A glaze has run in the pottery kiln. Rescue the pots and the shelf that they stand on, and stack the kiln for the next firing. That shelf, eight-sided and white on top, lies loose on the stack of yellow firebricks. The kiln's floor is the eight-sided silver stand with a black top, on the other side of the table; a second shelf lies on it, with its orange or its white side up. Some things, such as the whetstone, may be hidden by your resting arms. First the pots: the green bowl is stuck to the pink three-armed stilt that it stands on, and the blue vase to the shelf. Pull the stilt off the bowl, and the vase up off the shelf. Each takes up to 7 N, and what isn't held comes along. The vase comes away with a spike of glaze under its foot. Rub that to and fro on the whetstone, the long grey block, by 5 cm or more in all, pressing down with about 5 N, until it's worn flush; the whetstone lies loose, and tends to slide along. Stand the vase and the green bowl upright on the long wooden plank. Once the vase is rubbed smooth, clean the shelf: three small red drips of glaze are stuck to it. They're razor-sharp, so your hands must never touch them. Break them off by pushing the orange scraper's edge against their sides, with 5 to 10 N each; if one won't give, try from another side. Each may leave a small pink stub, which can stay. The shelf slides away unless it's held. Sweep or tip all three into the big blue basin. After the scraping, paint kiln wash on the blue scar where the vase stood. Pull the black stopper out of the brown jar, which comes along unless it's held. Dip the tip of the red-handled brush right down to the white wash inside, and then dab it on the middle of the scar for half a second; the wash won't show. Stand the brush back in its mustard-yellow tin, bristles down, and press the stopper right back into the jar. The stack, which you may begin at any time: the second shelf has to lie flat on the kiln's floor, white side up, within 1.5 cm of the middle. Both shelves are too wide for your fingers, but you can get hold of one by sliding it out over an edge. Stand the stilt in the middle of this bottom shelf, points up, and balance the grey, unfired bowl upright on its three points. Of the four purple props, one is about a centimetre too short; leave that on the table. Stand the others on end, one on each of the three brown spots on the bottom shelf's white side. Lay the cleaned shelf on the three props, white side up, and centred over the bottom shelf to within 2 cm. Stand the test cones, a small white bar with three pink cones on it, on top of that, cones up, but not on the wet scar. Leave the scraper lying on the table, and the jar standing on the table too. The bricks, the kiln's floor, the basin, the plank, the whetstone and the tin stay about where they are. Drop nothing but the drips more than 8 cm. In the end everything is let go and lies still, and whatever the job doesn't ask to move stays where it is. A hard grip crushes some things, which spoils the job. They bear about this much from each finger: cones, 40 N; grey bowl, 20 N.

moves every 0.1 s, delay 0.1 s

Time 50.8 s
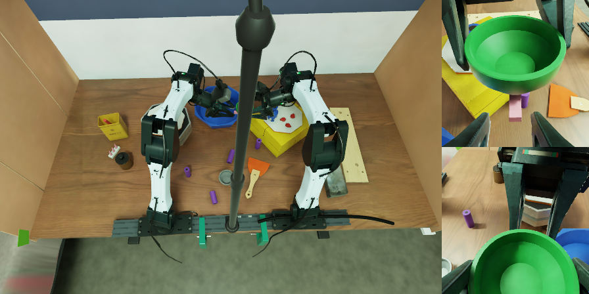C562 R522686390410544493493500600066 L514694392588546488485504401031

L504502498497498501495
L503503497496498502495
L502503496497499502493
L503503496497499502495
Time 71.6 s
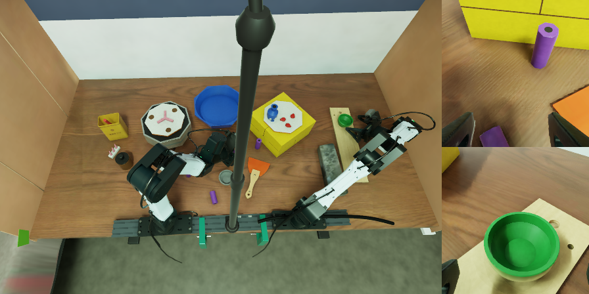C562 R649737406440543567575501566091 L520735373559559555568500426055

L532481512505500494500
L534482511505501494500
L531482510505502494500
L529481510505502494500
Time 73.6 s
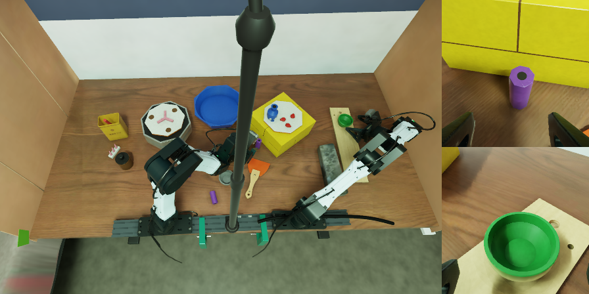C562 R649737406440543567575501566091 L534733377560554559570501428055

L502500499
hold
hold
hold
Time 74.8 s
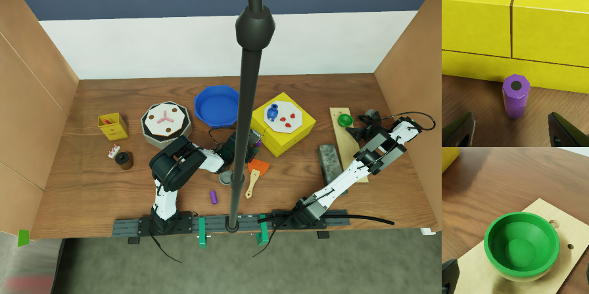C562 R649737406440543567575501566091 L537735379560555558569501427055

L510505509
L510505509
L508505508
L506503507
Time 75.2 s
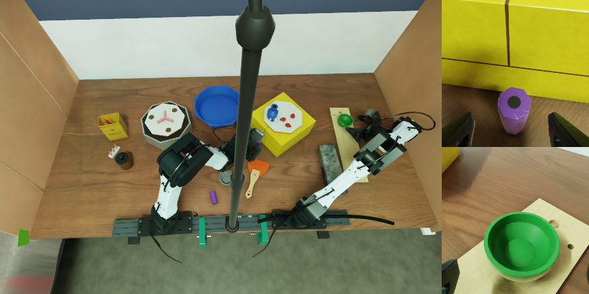C562 R649737406440543567575501566091 L541738382561555558568501427055

L505503506
L505503506
L503503505
L502502504
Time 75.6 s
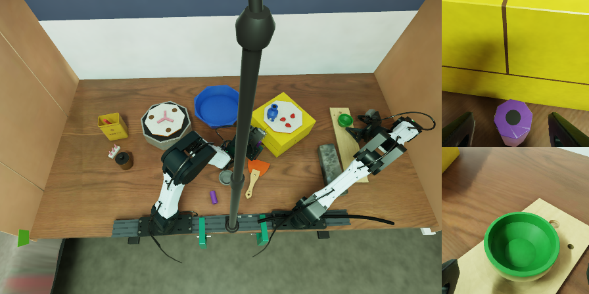C562 R649737406440543567575501566091 L543739384561555558568501427055

L501501503
L502500503
L501501503
L501500503
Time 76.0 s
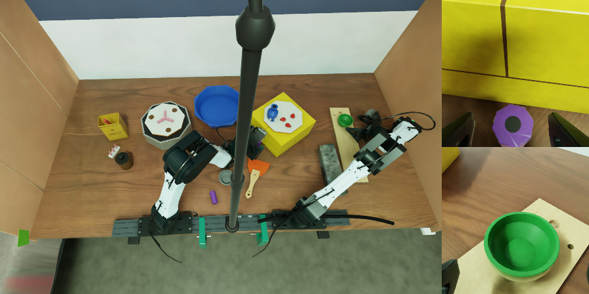C562 R649737406440543567575501566091 L543739384561555558568501427055

L500501502
hold
hold
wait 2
L499500501500500499460
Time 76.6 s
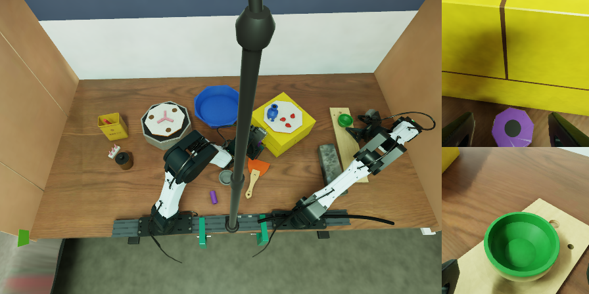C562 R649737406440543567575501566091 L543739385561555558568501427055

L499500501500500499460
L499501500500500500474
L498502500500500500486
L498501500500500500487
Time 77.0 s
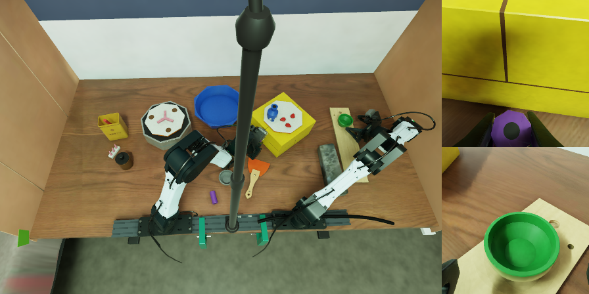C562 R649737406440543567575501566091 L544739385561554558568501427022

L498501500500500500487
L498501499
L499501499
L499502498
L499502498
L498502499
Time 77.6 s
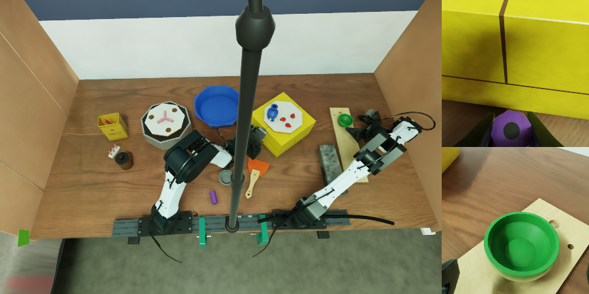C562 R649737406440543567575501566091 L544739385562553558568501427022

L498502499
L498502498
L499502498
L498502498
L498502499
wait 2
L500485500500500499490
L502470501502500498490
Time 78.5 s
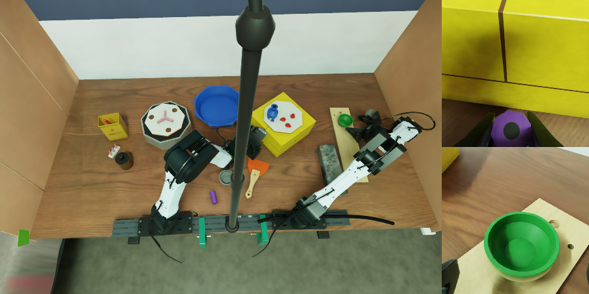C562 R649737406440543567575501566091 L544739385561554558568501427022

L502456501
L504443504503500496490
L505433506505499495490
L509428508506500493490
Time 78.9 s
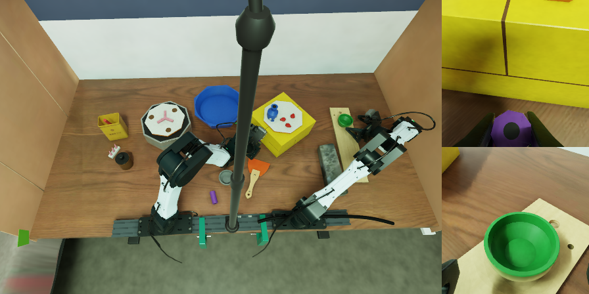C562 R649737406440543567575501566091 L541733382559559555568501427022

L510425510507499493490
L509426509506499493490
L493438509505500494490
L478448510505500495490
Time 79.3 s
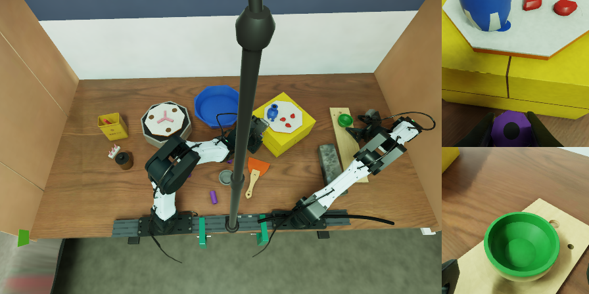C562 R649737406440543567575501566091 L541719382560558556568501426022

L473460509504501496490
L467466507503502497490
L465472502502504499490
L462471501502505499490
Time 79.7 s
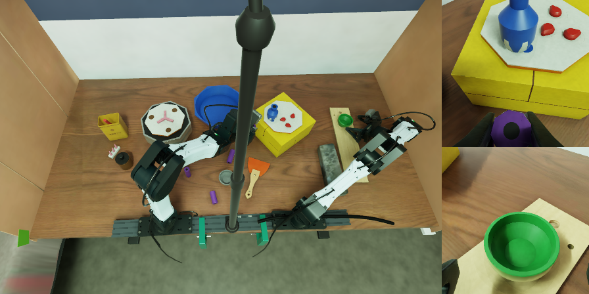C562 R649737406440543567575501566091 L531711385560557556568500427022

L476473500503504497490
L476475499503505497490
L471480498502506498490
L461479500502505499490
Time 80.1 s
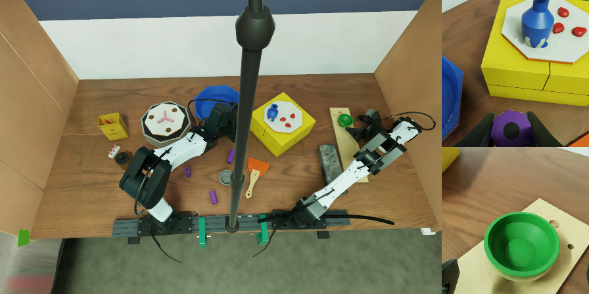C562 R649737406440543567575501566091 L520707386562557554566500425022

L474479499503505498490
L476480498504506497490
L471485497503507498490
L460486499502506499490
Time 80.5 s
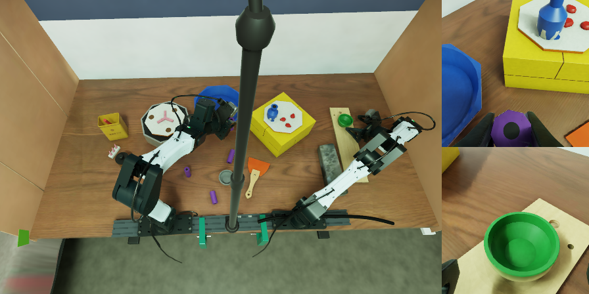C562 R649737406440543567575501566091 L509704387564556553564500423022

L474484498503506498490
L476483497504507498490
L472484497504507498490
L462482501505507498490
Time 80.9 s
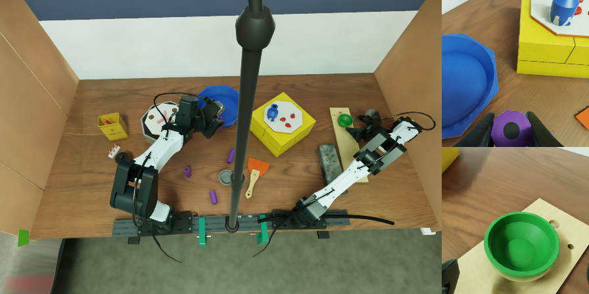C562 R649737406440543567575501566091 L498703388565557550562498422022

L476481500506506498490
L478482502507507498490
L474483504506508498490
L464485509506507498490
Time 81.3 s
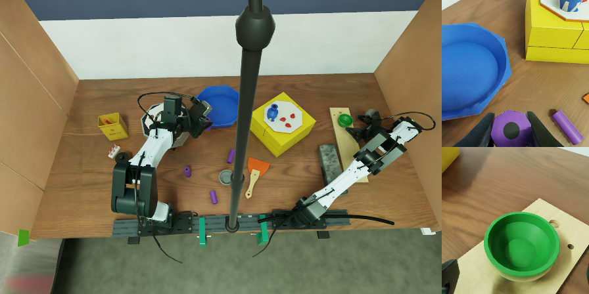C562 R649737406440543567575501566091 L486705387566558548560497420022

L476482510507507498490
L477484509508508498490
L472485507507508498490
L463487509507507499490
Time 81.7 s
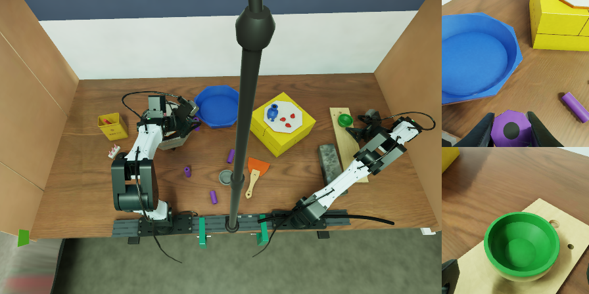C562 R649737406440543567575501566091 L475706388568558545558495419022

L475485509509507499490
L476485509510508499490
L471487508509508499490
L465490510509507499490
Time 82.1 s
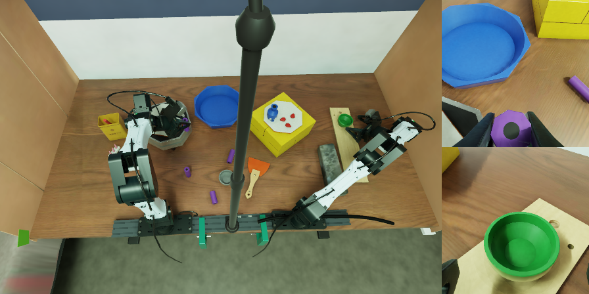C562 R649737406440543567575501566091 L465707388570558542555493417022

L474488510510507500490
L479487510511507500490
L481486509510506500490
L480488510509505499490
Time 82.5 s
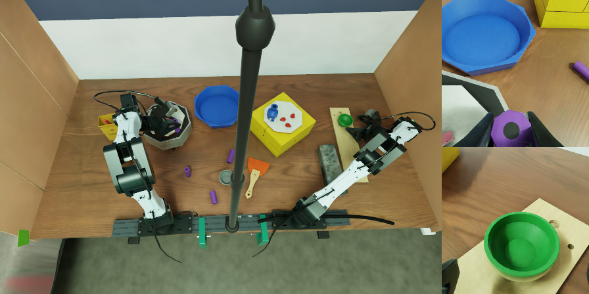C562 R649737406440543567575501566091 L457709389572557539551495414022

L483489509508504499490
L486488509508503499490
L488487508508503499490
L489487509507502499490
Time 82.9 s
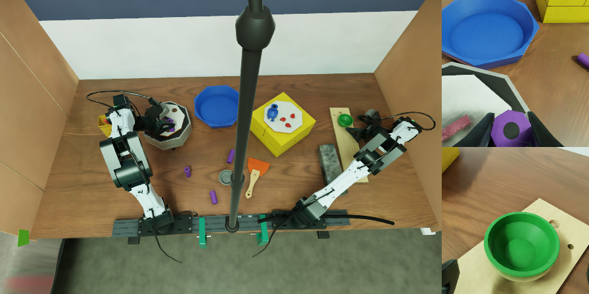C562 R649737406440543567575501566091 L452709389573556539549497413023

L489488509506502499490
L489489508505502499490
L489489508505501499490
L491488508506501499490
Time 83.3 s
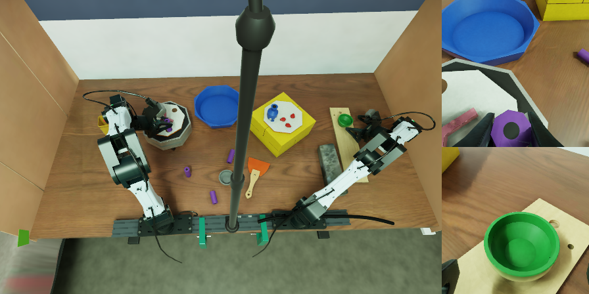C562 R649737406440543567575501566091 L449710390574556538547498412023

L494487508505500499490
L496487508505500499490
L497487507504500498490
L497487507504500498490
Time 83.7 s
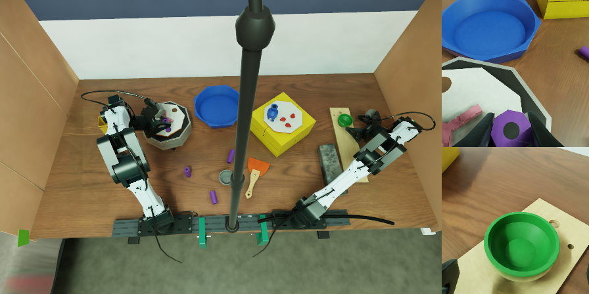C562 R649737406440543567575501566091 L449710390574556538546499411023

L497487507504500498490
L498490506503499499490
L499495503
L500497501
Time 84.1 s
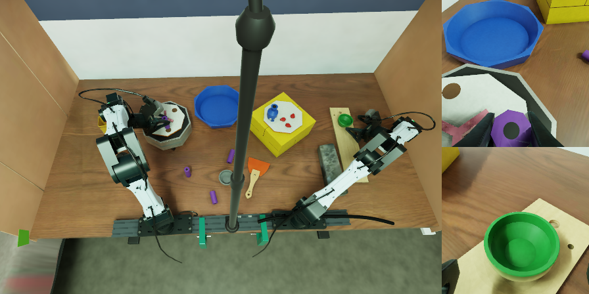C562 R649737406440543567575501566091 L448707391574554540546501411023

L500498500
hold
hold
hold
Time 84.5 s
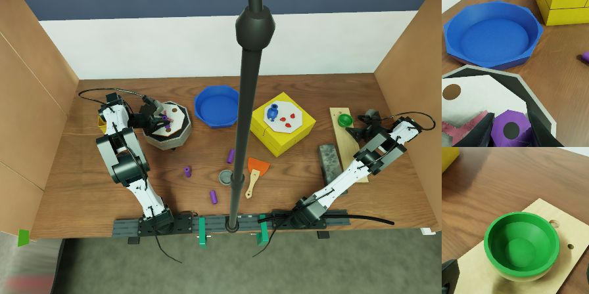C562 R649737406440543567575501566091 L448707391574554540547501412023

L500504499
L500507499
L500510498
L501511496
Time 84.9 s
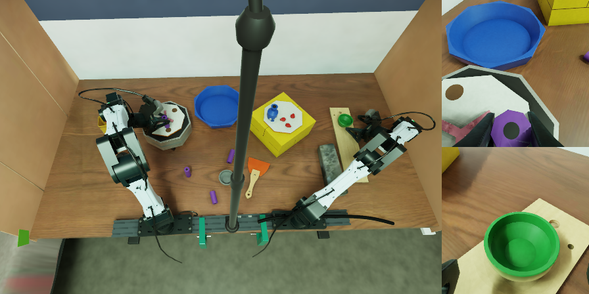C562 R649737406440543567575501566091 L448707392574553541547503412023

L502513494
L503514494497500498490
L503515494497500498490
L503515494497500498490
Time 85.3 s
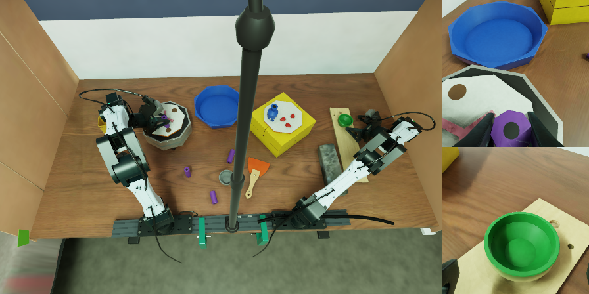C562 R649737406440543567575501566091 L447708393574553542547504412023

L503516493496500498490
L503515493496500498490
L502515494496500499490
L502516494496500499490
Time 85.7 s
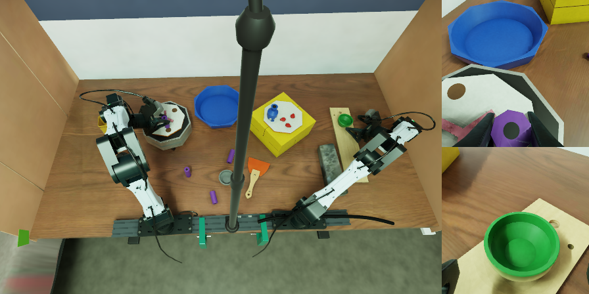C562 R649737406440543567575501566091 L448708393574553542547504412023

L502516494496500498490
L503517494496500498490
L503516494496500498490
L503515493496501498490
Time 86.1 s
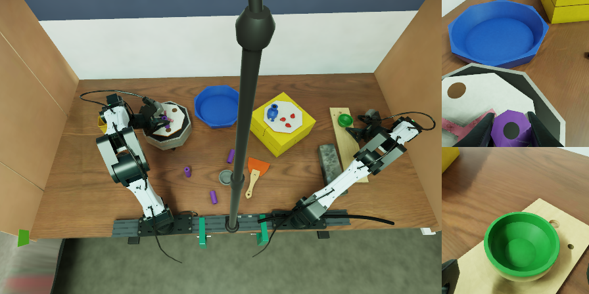C562 R649737406440543567575501566091 L447709393574553542547504412023

L503514493496501499490
L503513493496501499490
L503510494
L502506496
